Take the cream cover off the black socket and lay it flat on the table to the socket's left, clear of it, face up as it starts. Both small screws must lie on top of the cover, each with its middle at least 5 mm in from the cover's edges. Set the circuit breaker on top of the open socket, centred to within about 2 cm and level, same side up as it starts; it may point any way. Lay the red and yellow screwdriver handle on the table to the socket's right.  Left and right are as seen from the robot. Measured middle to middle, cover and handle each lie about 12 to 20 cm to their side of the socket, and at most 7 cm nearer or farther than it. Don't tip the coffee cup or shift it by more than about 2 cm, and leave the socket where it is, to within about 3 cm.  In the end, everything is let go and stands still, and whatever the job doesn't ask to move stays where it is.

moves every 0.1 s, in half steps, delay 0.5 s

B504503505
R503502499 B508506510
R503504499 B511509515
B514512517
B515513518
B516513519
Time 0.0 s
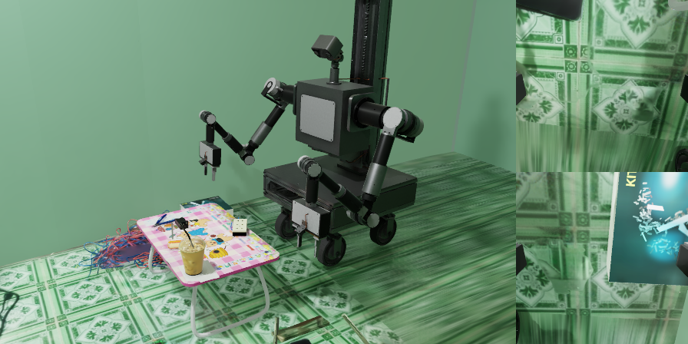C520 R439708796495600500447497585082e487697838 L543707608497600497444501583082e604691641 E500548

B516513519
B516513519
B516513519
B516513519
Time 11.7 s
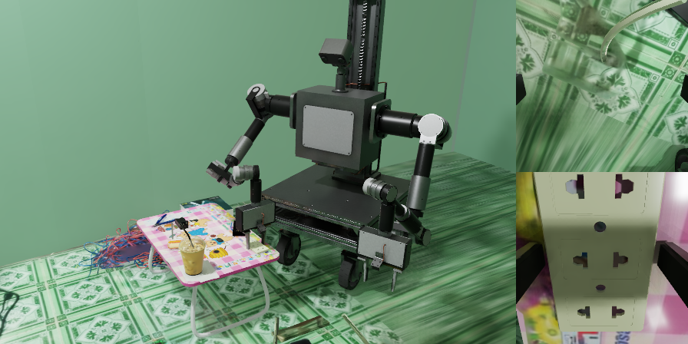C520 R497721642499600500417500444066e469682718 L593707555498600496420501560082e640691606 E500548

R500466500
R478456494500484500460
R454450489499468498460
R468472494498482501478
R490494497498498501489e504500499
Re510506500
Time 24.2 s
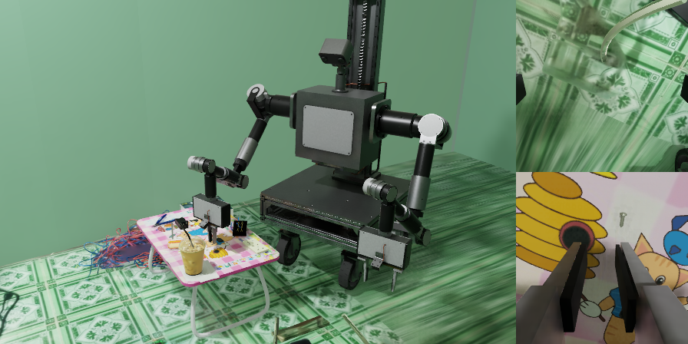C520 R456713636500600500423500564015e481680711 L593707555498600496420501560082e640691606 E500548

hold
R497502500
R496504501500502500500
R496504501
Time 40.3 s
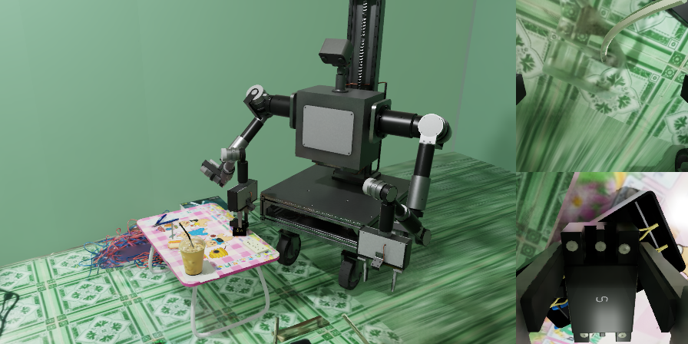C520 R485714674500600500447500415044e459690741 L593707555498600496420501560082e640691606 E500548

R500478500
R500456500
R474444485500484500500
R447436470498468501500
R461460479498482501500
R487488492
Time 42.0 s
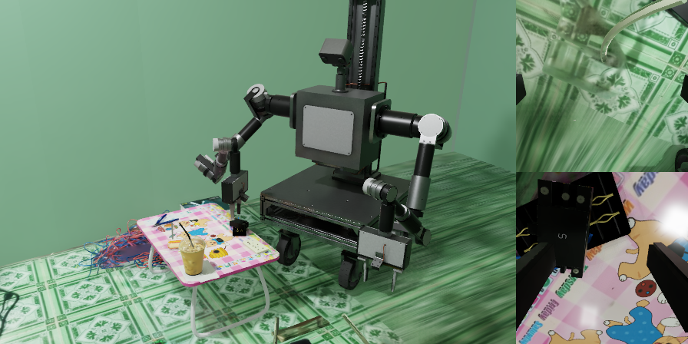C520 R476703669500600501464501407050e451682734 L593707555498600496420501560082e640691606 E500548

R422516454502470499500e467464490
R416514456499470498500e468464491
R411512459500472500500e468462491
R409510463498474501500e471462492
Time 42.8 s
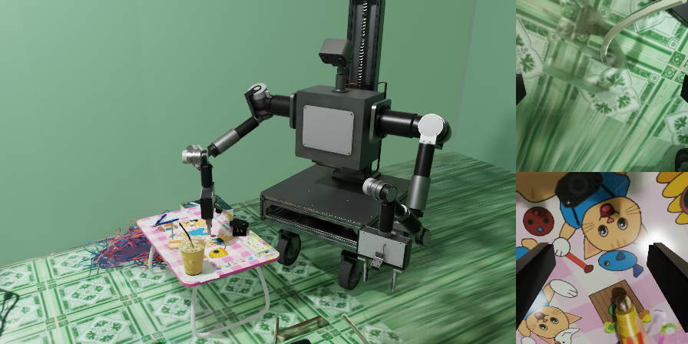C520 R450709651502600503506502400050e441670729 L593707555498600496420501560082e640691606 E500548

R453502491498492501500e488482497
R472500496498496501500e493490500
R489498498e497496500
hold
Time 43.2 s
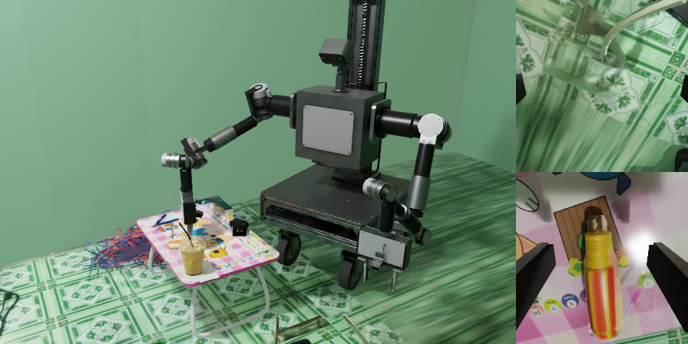C520 R431711644500600501526501403050e435663728 L593707555498600496420501560082e640691606 E500548

hold
hold
hold
R497510500
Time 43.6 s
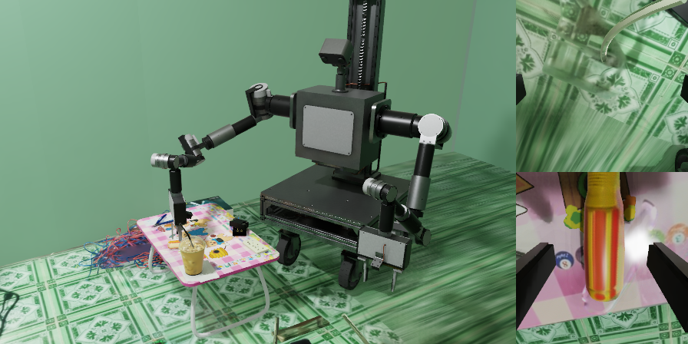C520 R424711643500600500530500404050e433660728 L593707555498600496420501560082e640691606 E500548

R493520498
R495522496
R496522498e522522493
R497522500e525526493
R503524498
R502520499
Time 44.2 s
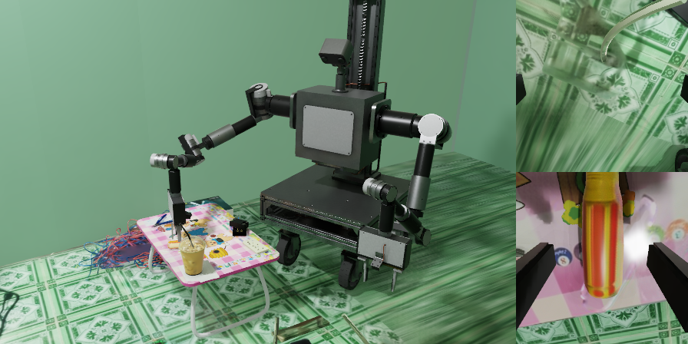C520 R423712642500600499530500404050e434660727 L593707555498600496420501560082e640691606 E500548

R501516502
R500512500
R500510500e520516493
R500504500500498500467e518514494
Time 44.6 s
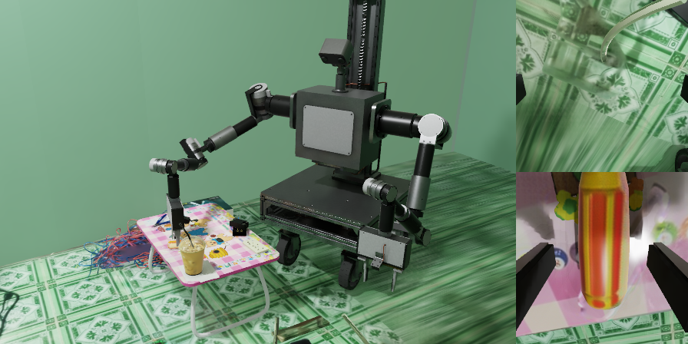C520 R422717642499600500530500405050e436663727 L593707555498600496420501560082e640691606 E500548

R504502499500498497467
R500500500500500500489
R500500500500500500489
R501502502500500500489
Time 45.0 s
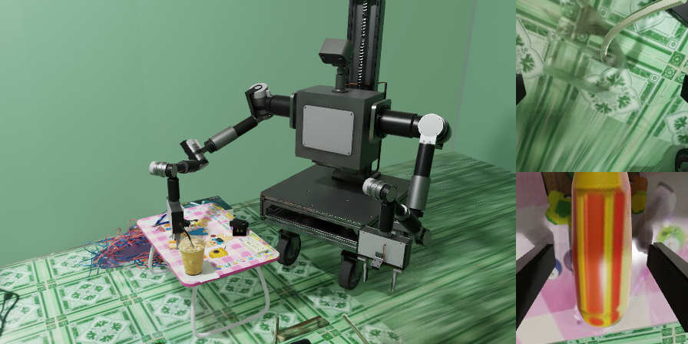C520 R422720642499600500530500405050e437665727 L593707555498600496420501560082e640691606 E500548

R500478500
R500456500
R512442526500516500490
R524436552500532500490
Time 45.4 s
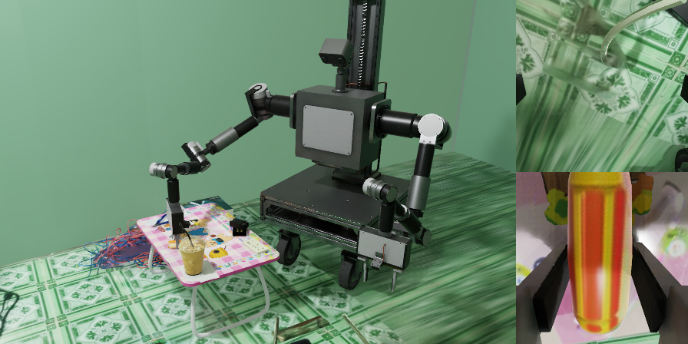C520 R422721642500600500531500405029e439666726 L593707555498600496420501560082e640691606 E500548

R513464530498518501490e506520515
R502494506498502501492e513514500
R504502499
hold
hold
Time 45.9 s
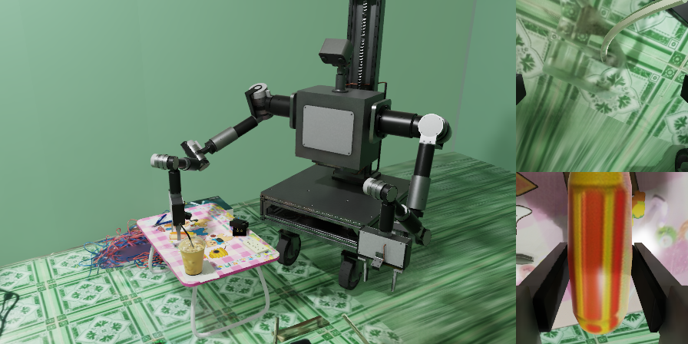C520 R424711646500600501522501402027e438665727 L593707555498600496420501560082e640691606 E500548

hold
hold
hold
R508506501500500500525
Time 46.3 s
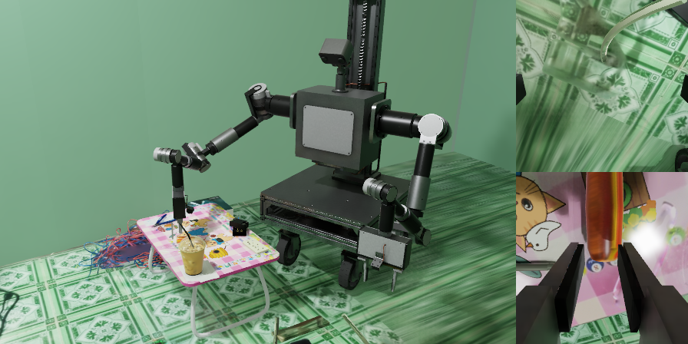C520 R425708649500600500517500401017e439668729 L593707555498600496420501560082e640691606 E500548

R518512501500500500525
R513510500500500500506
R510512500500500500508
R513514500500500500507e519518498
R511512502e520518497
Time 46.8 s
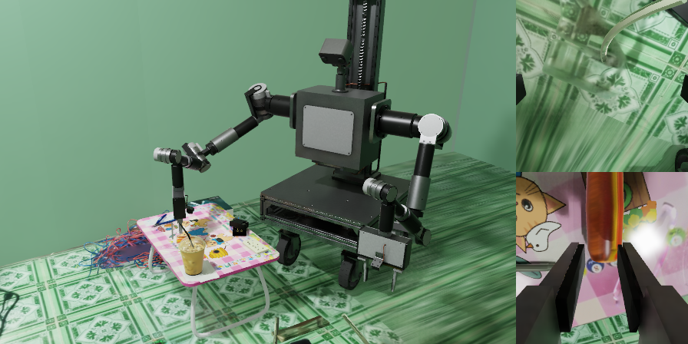C520 R425708649500600500517500401027e439668729 L593707555498600496420501560082e640691606 E500548

R508514501
R506516501
R503514500
R503512500
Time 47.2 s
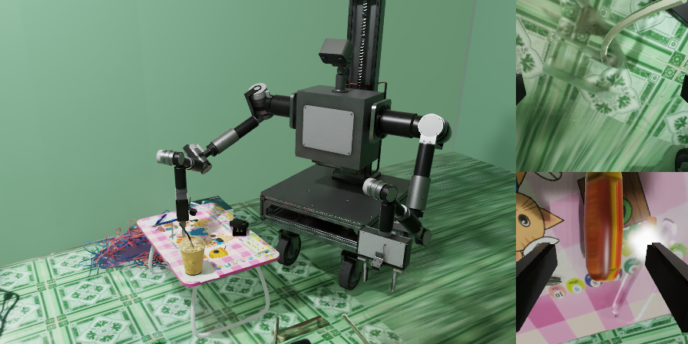C520 R428711649499600500517500401049e440670730 L593707555498600496420501560082e640691606 E500548

R503510500
R500510500
R500510500e515510496
R500510500e516512495
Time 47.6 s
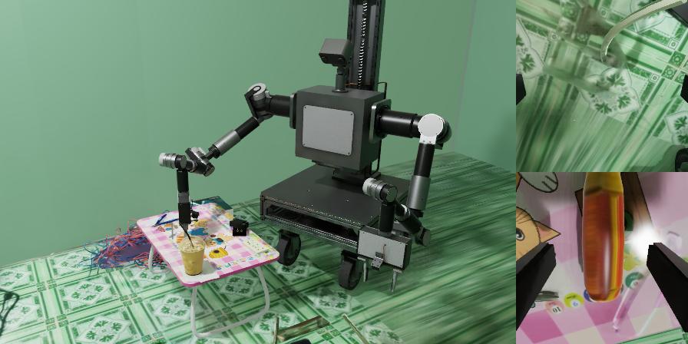C520 R430714649500600500517500401049e443672730 L593707555498600496420501560082e640691606 E500548

R503510498
R500508500
R501504502
R501504502
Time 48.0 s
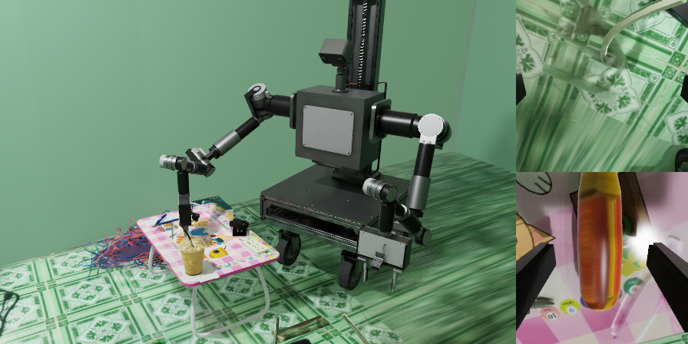C520 R430716649499600500517500402049e444674730 L593707555498600496420501560082e640691606 E500548

R500506500
R500506500
R500504500
R500504500
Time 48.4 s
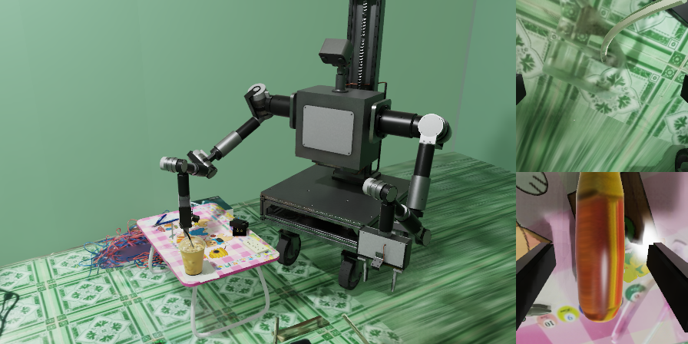C520 R430718649499600500517500402049e446675730 L593707555498600496420501560082e640691606 E500548

R500504500e512506496
R500506500e512508496
R502506499
R500504500
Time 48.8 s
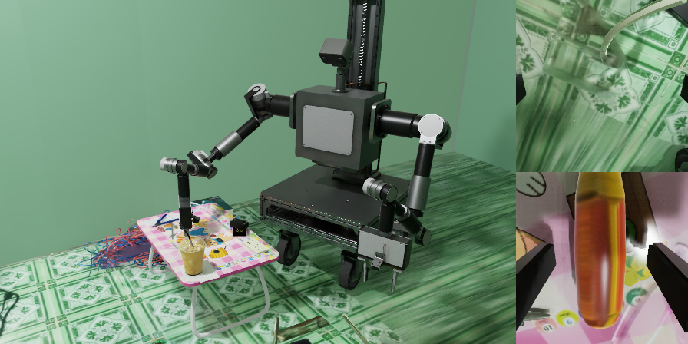C520 R430718649499600500517500402049e446676730 L593707555498600496420501560082e640691606 E500548

R500504500
R500504500
R501504502
R502504499
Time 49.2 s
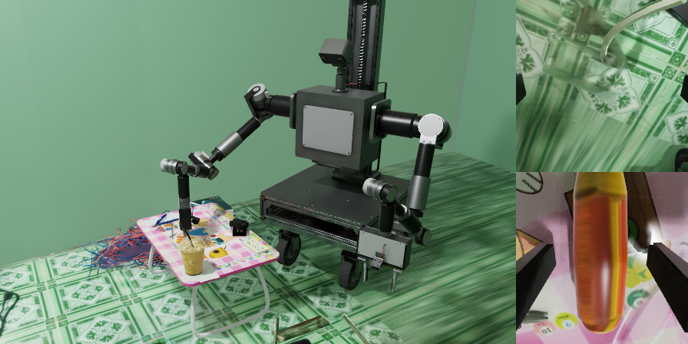C520 R430720649499600500517500402049e448676730 L593707555498600496420501560082e640691606 E500548

R502504499
R500502500500500500464
R500500500500500500464
R500500500500500500488
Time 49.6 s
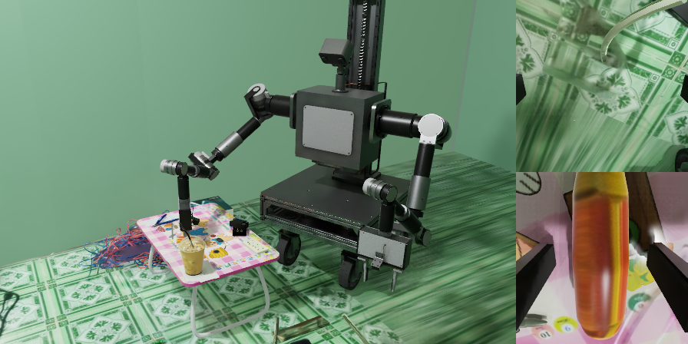C520 R430720649499600500517500402049e448677730 L593707555498600496420501560082e640691606 E500548

R500500500500500500488
R500500500500500500488
hold
hold
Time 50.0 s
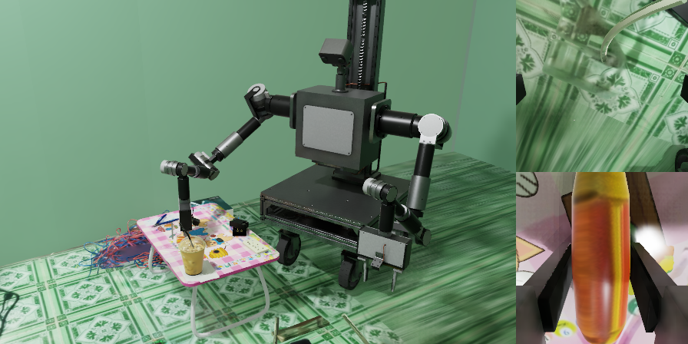C520 R430721649499600500517500402027e448677730 L593707555498600496420501560082e640691606 E500548

hold
hold
R500478500
R500456500
R509442528500516500490
R520434555500534500490
R511462532498520501490
R502494506
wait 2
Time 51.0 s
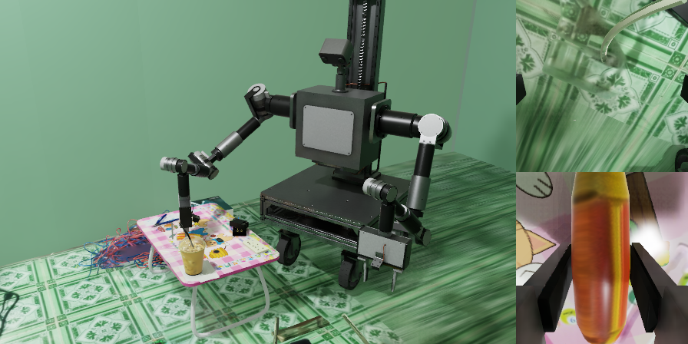C520 R431713651500600501512501401027e447676730 L593707555498600496420501560082e640691606 E500548

hold
R504504509e502508509
R515512536498502497490e508524534
R527522572496506495490e516544564
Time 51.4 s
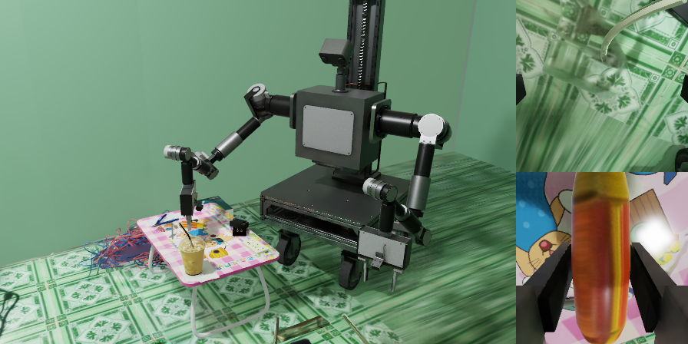C520 R433708656500600500503500400027e447678733 L593707555498600496420501560082e640691606 E500548

R537528602499508496490e523556590
R543528623500510497490e528556604
R546524638500510500490e535554619
R545518639501510502490e536544618
R542514626502508503490e535532606
R534506602504506505490e527520585
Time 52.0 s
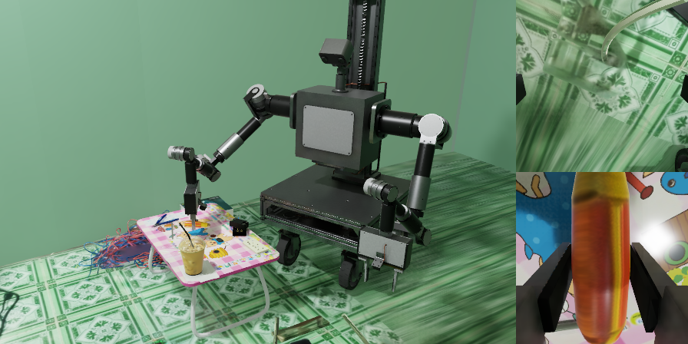C520 R439712669502600499500499400027e450685744 L594707555498600496420501560082e640691606 E500548

R520502560e515508549
R508502524e506504521
R501502504
hold
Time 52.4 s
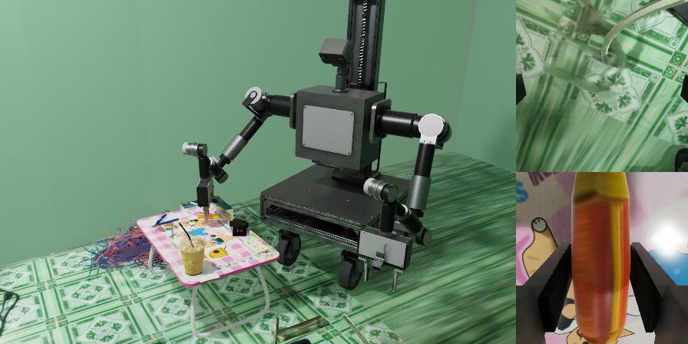C520 R447715694501600499494499400027e456693763 L594707555498600496420501560082e640691606 E500548

hold
hold
R500508500
R498518501
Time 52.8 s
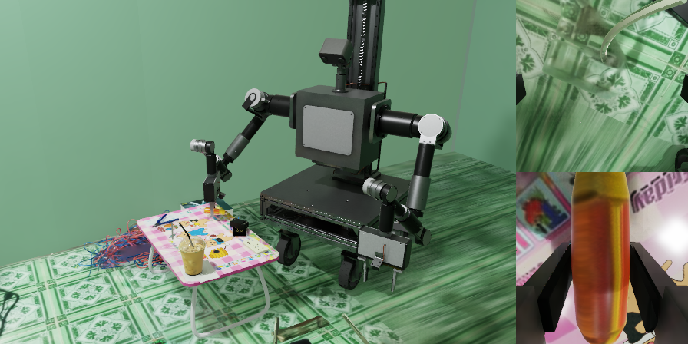C520 R451716705500600501492501400027e459696774 L593707555498600496420501560082e640691606 E500548

R500520503
R501518502
R500512500
R500508500
R500504500500500500519
R500502503500500500519
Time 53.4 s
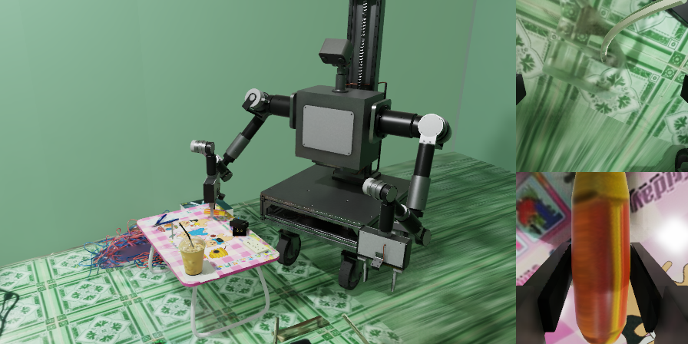C520 R451718705500600500491500400027e460696775 L593707555498600496420501560082e640691606 E500548

R500500500500500500507
hold
hold
hold
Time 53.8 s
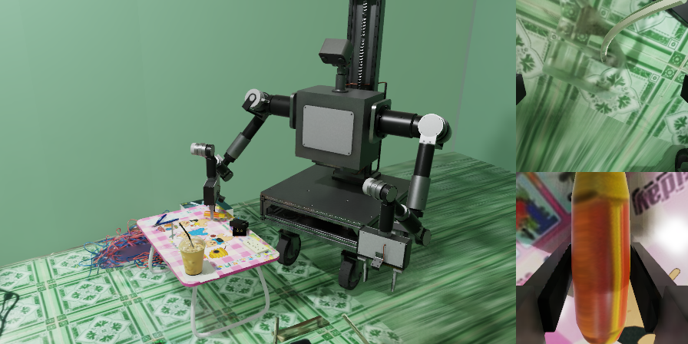C520 R451720705500600500491500400032e461696777 L593707555498600496420501560082e640691606 E500548

R500478500
R500454500
R502436516498500501537
R504426532498500501537
R505428536500500500511
R502460519e470484500 Le500500500
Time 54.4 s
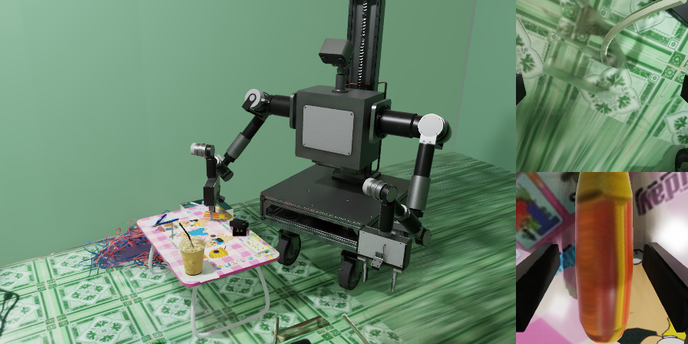C520 R451720706500600501491501400045e460696777 L593707555498600496420501560082e640691606 E500548

R498490501e471484515 Le500500500
Re478486517 Le500500500
Re481488515 Le500500500
R502472519
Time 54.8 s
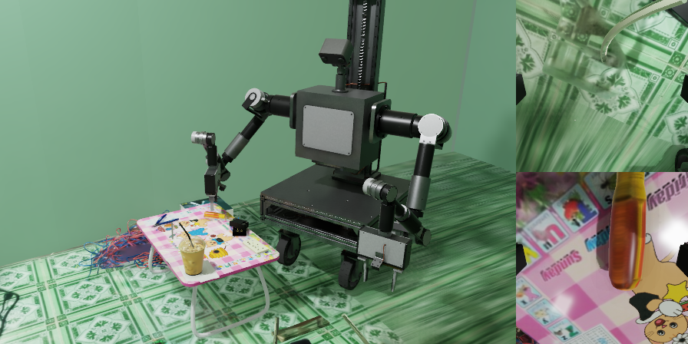C520 R452705712500600501492501400082e456694773 L593707555498600496420501560082e640691606 E500548

R502470519
R500490500
hold
hold
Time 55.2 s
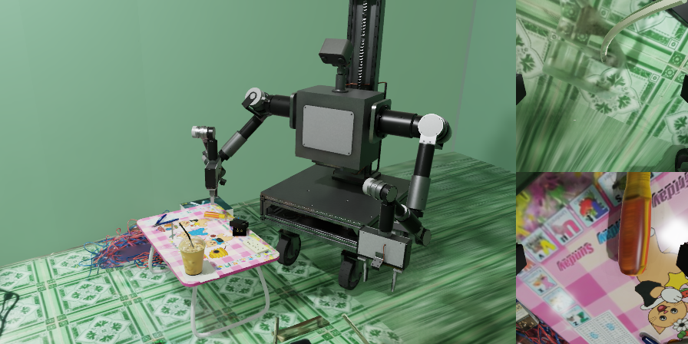C520 R452703712500600500492500400082e452691774 L593707555498600496420501560082e640691606 E500548

hold
hold
hold
hold
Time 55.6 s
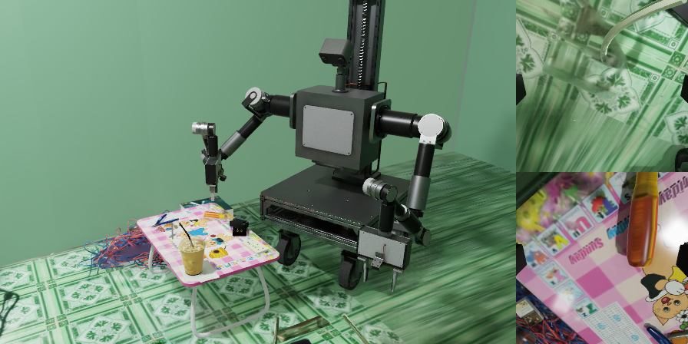C520 R452700715499600501492501400082e450690773 L593707555498600496420501560082e640691606 E500548

hold
hold
hold
hold
hold
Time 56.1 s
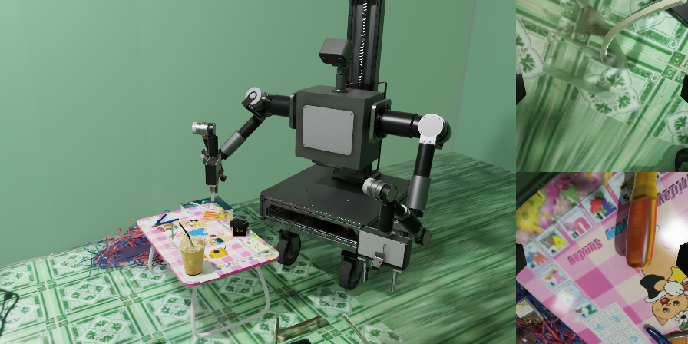C520 R452700714500600501492501400082e450690773 L593707555498600496420501560082e640691606 E500548

hold
hold
hold
hold
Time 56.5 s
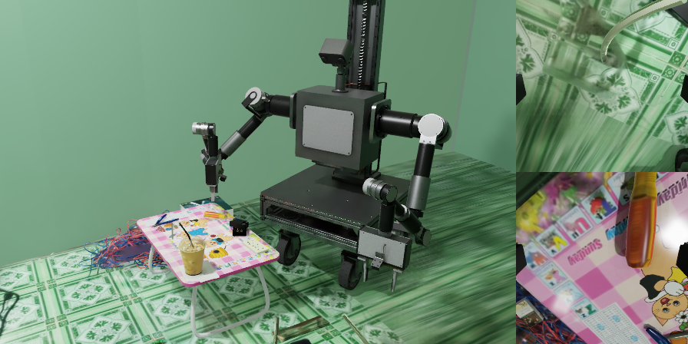C520 R452700714500600501492501400082e450690773 L593707555498600496420501560082e640691606 E500548

done
